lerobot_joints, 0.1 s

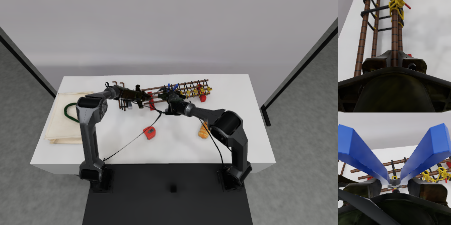R joints 41 116 -75 -71 30 -78, 432 -14 210, 79 13 -60, 5 -99 -15, 43. L joints -8 130 -81 -68 40 -49, 467 116 110, 32 -66 -68, -95 -19 -26, 12. Camera -161 3 1003, 51 -1 -86, -1 -100 1
{"right_j1.pos": 41.1, "right_j2.pos": 115.9, "right_j3.pos": -75.5, "right_j4.pos": -70.8, "right_j5.pos": 29.6, "right_j6.pos": -77.8, "right_grip.pos": 43, "left_j1.pos": -7.5, "left_j2.pos": 130.3, "left_j3.pos": -80.9, "left_j4.pos": -67.8, "left_j5.pos": 39.5, "left_j6.pos": -49.5, "left_grip.pos": 12}

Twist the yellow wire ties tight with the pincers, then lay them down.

{"right_j1.pos": 40.7, "right_j2.pos": 115.5, "right_j3.pos": -75.0, "right_j4.pos": -67.9, "right_j5.pos": 30.3, "right_j6.pos": -66.7, "right_grip.pos": 0, "left_j1.pos": -7.5, "left_j2.pos": 130.3, "left_j3.pos": -80.9, "left_j4.pos": -67.8, "left_j5.pos": 39.5, "left_j6.pos": -49.5, "left_grip.pos": 0}
